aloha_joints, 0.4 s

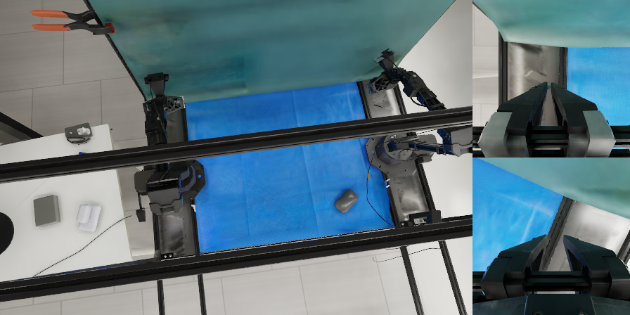R joints -84 -24 48 9 41 -24, 289 -419 150, 40 14 -90, 39 -92 3, 17. L joints 91 -36 44 -1 51 0, 273 472 217, 49 1 -87, 3 -100 1, 3. Camera -309 268 1396, 26 -4 -96, -13 -99 0
[1.595, -0.621, 0.772, -0.013, 0.897, -0.002, 0.06, -1.472, -0.417, 0.844, 0.164, 0.715, -0.411, 0.30]

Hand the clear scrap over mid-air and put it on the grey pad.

[2.082, -0.455, 0.737, -0.016, 0.887, 0.005, 0.00, -1.921, -0.133, 0.945, 0.544, 0.522, -1.159, 0.32]
